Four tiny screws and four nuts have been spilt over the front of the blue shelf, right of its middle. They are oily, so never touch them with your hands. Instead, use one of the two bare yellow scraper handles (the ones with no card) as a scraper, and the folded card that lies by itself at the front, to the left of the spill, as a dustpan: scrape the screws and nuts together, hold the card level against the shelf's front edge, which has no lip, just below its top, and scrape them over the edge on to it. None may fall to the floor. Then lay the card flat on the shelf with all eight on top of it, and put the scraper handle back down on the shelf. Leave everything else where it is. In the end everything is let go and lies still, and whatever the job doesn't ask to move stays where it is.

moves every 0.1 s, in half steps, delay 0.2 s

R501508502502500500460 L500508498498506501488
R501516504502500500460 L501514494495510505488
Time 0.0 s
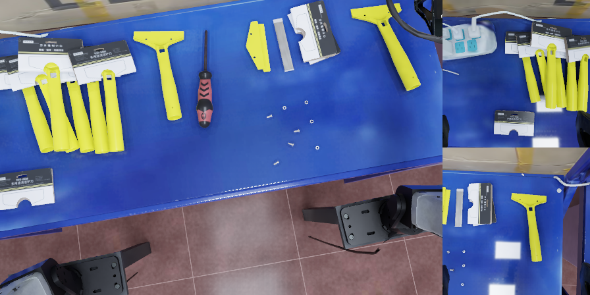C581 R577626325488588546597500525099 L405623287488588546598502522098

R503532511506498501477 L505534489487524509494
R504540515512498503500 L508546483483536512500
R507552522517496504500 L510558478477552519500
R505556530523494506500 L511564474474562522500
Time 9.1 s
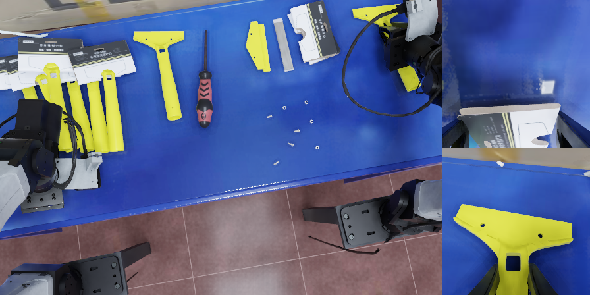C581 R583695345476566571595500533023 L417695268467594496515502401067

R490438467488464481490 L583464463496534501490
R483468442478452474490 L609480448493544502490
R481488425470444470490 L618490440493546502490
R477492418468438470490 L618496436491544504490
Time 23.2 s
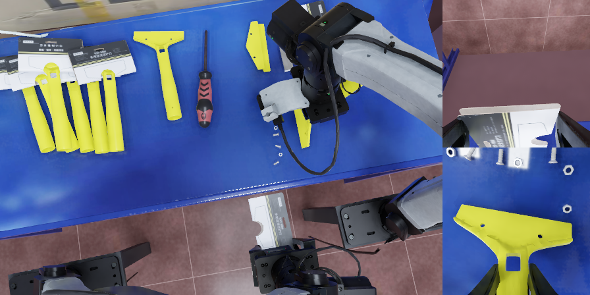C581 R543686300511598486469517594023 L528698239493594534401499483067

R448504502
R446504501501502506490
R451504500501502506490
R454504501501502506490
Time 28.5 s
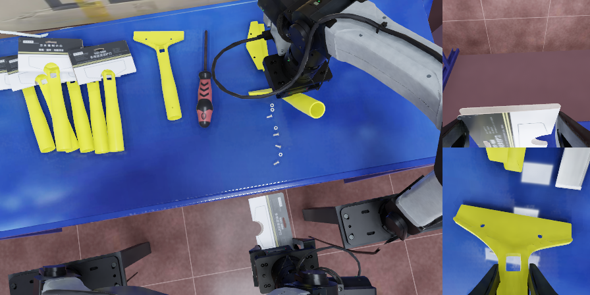C581 R530685309489598486594515530023 L528698239493594534401499483067

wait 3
R500500498
R499502496
R499506494
R500508490
R502510484
R502506474
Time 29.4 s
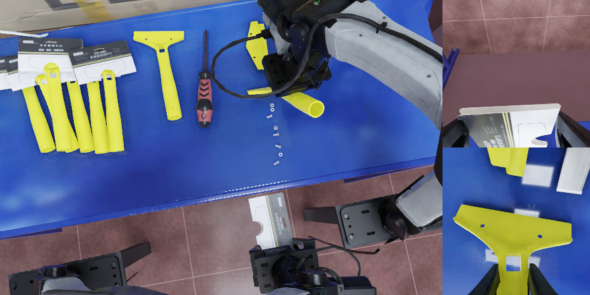C581 R529685310488598487594515530023 L528698239493594534401499483067

R504504466
R508504450
R512504443
R514502435
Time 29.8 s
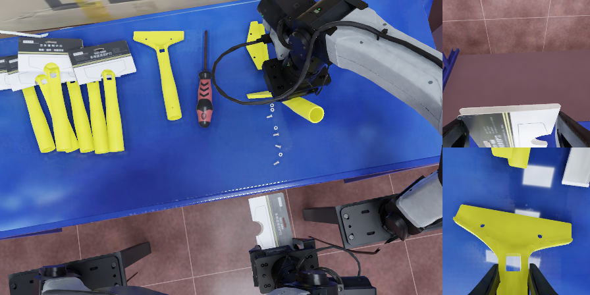C581 R529686307487598488594516530023 L528698239493594534401499483067

R514502433
R514502435
R513502437
R513502437
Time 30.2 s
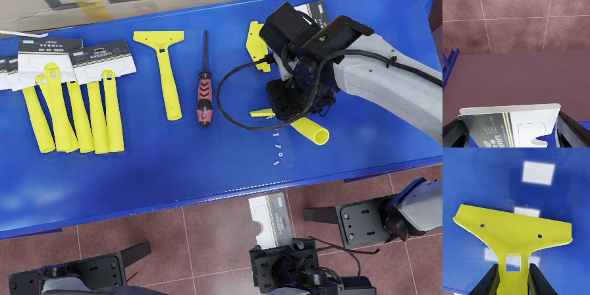C581 R531686298488598487594516531023 L528698239493594534401499483067

R511502437
R511502437
R513504439
R513504439
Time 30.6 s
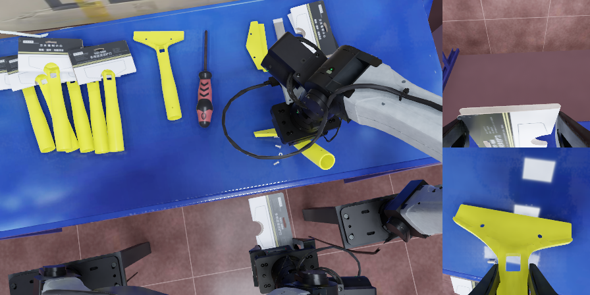C581 R533686287488598487594516532023 L528698239493594534401499483067

R513504439
R512502441
R513504446499506498490
R513504456497506497490
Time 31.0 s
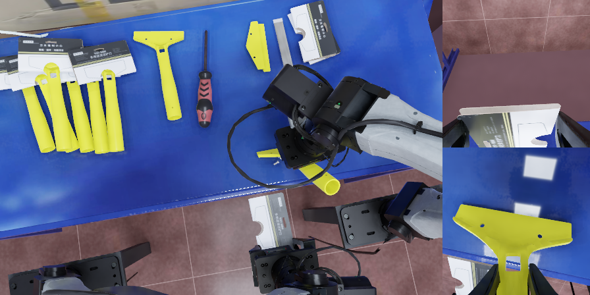C581 R534685277487598487593516532023 L528698239493594534401499483067

R513504464497506497490
R512502478495504497490
R512498486491504494490
R510498500487502493490
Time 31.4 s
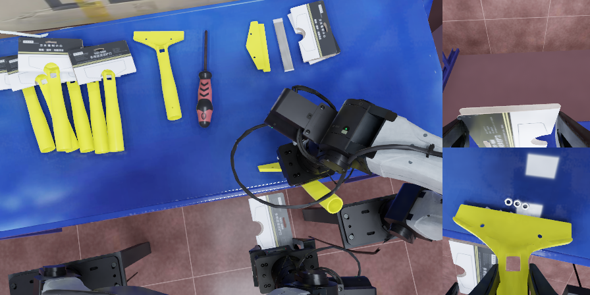C581 R534685272486598487594517531023 L528698239493594534401499483067

R505496512485502492490
R499494529483500494490
R495492536483496496490
R497494536483494496490
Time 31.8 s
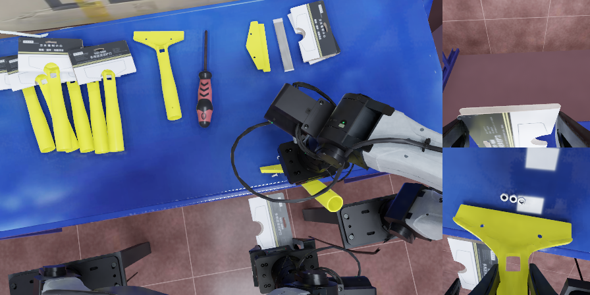C581 R535685273488598482595517528023 L528698239493594534401499483067

R498496533483492496490
R502498519484492496490
R504500509486492497490
R507502496490494498490
